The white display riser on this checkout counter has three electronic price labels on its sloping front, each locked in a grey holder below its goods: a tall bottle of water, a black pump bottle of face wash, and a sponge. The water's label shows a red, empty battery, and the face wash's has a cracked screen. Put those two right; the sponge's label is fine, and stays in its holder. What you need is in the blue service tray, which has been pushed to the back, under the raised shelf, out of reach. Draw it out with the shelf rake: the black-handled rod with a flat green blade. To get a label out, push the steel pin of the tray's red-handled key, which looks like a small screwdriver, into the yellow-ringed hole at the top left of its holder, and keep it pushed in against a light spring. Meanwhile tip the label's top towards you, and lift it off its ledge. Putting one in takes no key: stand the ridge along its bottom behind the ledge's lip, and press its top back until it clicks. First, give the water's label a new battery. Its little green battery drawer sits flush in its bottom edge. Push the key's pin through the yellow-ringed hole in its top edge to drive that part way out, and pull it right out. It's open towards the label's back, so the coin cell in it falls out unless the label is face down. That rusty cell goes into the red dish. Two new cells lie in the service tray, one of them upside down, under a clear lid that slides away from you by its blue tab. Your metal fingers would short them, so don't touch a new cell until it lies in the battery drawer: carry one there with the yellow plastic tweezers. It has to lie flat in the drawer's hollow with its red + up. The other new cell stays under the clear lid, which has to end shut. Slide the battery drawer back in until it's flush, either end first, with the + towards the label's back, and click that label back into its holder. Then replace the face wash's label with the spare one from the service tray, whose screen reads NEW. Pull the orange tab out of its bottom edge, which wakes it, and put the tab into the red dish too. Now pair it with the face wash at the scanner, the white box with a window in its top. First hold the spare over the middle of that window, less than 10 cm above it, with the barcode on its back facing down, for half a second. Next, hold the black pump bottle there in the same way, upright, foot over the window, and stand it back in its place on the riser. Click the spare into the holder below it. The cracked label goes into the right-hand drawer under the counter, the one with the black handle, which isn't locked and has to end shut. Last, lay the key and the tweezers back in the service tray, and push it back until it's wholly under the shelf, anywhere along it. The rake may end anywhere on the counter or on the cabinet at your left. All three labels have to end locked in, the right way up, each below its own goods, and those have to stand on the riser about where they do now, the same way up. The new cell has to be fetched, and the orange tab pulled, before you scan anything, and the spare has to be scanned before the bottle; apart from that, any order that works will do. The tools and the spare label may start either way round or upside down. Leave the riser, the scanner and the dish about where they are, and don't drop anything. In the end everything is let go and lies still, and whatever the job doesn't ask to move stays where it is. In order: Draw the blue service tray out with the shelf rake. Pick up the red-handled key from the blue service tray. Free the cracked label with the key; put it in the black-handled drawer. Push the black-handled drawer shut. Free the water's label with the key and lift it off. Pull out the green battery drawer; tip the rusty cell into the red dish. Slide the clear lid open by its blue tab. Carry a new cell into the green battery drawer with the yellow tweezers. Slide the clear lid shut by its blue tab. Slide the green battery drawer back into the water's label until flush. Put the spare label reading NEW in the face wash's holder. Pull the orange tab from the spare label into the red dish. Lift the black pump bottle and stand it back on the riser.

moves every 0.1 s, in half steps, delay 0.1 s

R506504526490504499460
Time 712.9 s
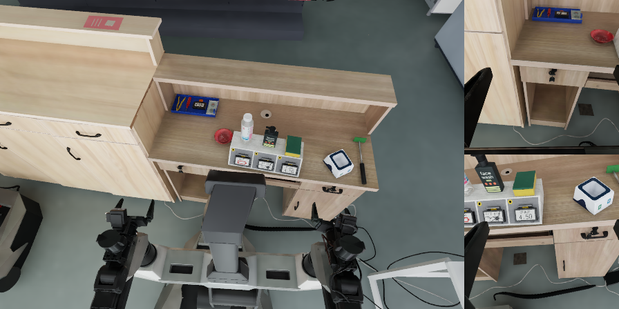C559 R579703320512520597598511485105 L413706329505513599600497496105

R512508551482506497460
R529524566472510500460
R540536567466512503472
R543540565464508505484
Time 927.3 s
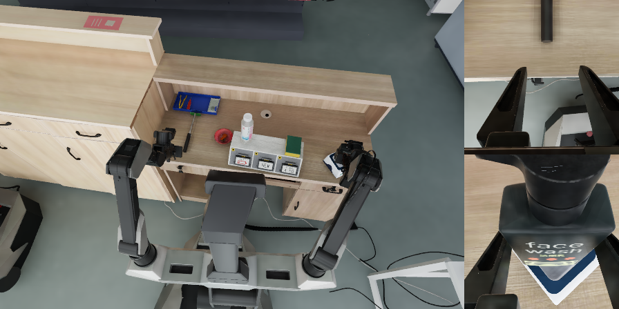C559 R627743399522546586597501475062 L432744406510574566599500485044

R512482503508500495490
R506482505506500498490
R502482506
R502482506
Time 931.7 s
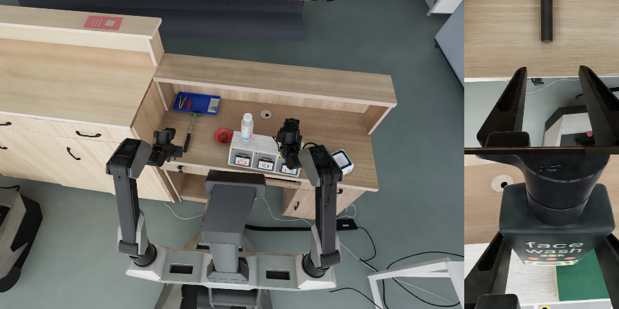C559 R559727418522541589597502474062 L432744406510574566599500485044

R430538508
R432550506
R440562505
R452564504496498496490
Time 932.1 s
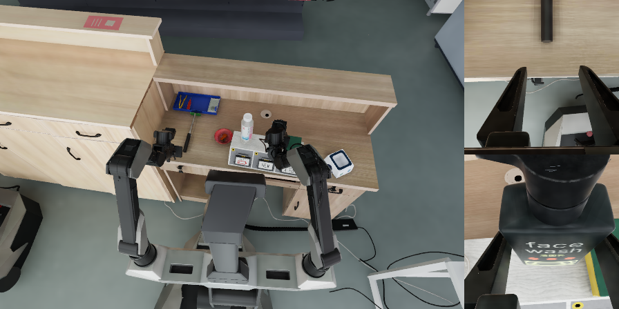C559 R549732420523541588597502474062 L432744406510574566599500485044

R464562501496498496490
R482550499
R492542497
R498532498496500498490
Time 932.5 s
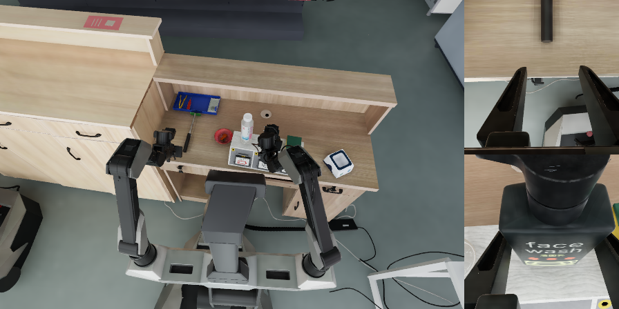C559 R543741420523541588597501475062 L432744406510574566599500485044

R500526498
R500516500496500500531
R500510500498500500531
R502510498498500498526
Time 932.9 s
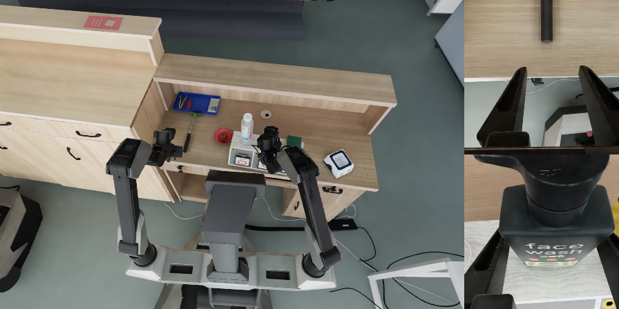C559 R543742420523542588597501474085 L432744406510574566599500485044

R502514496496500498506
R500516496
R500514496
R500512496
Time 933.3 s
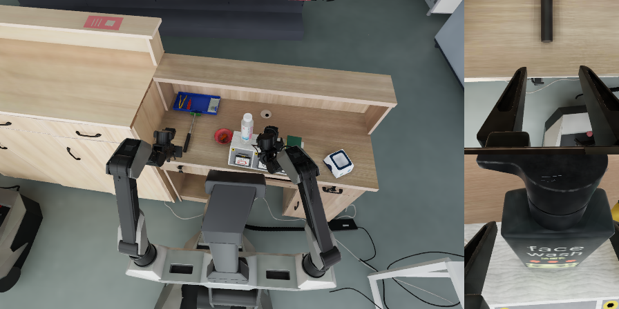C559 R543742420523541588597501474091 L432744406510574566599500485044

R497498484
R492488473
R486472455
R479454444
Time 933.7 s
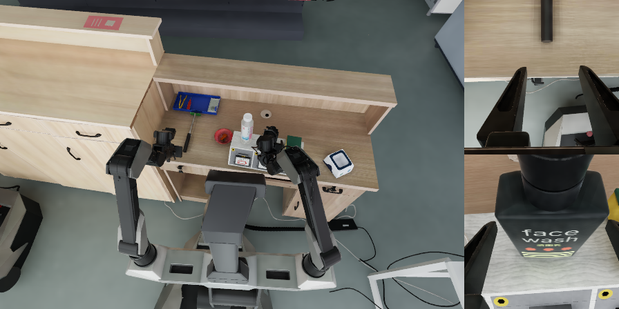C559 R543742416524544587597499474091 L432744406510574566599500485044

R483444435
R488436431
R496434432
R499436434
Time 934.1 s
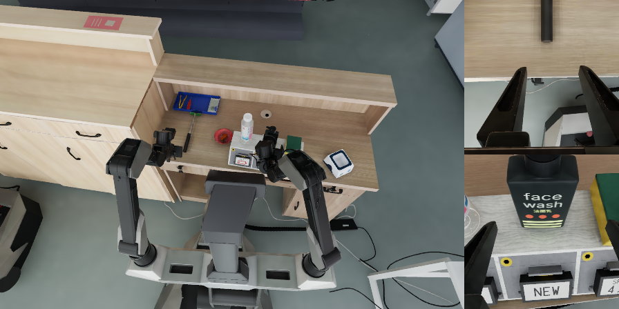C559 R541734403524544587597499474091 L432744406510574566599500485044

R499456460
R497476484
R498492498
R500500498
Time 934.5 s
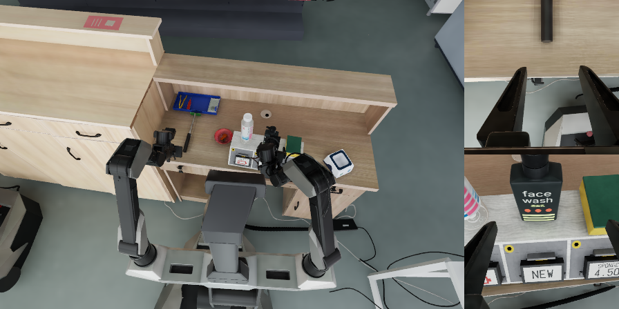C559 R541728398523543588597500474091 L432744406510574566599500485044

hold
hold
hold
hold
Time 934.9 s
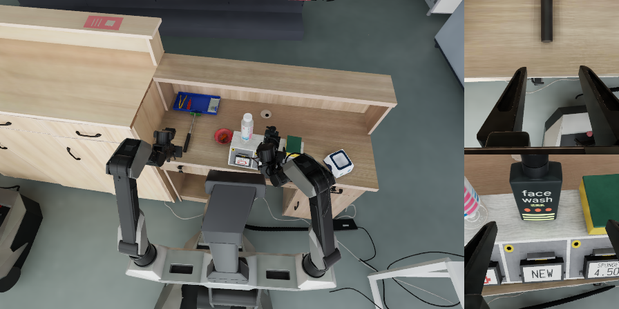C559 R541728398523543588597501474091 L432744406510574566599500485044

hold
hold
hold
hold
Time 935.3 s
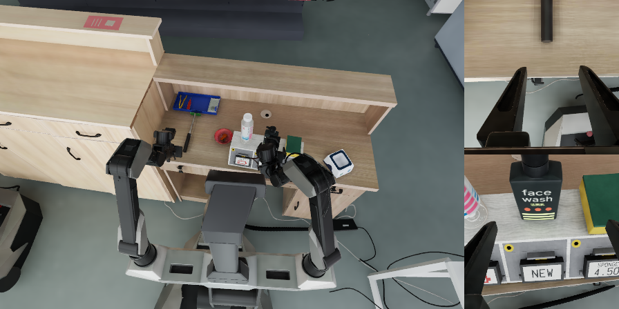C559 R541728398523543587597500474091 L432744406510574566599500485044

hold
hold
hold
hold
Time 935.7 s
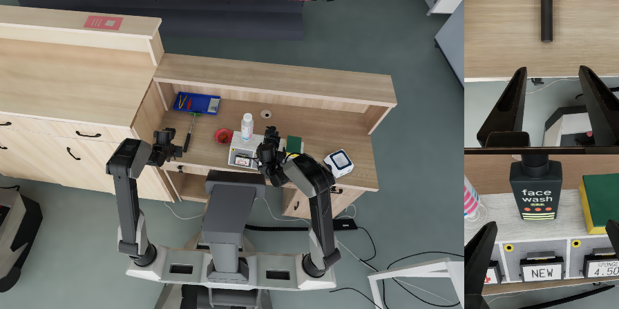C559 R541728398523543587597500474091 L432744406510574566599500485044

done
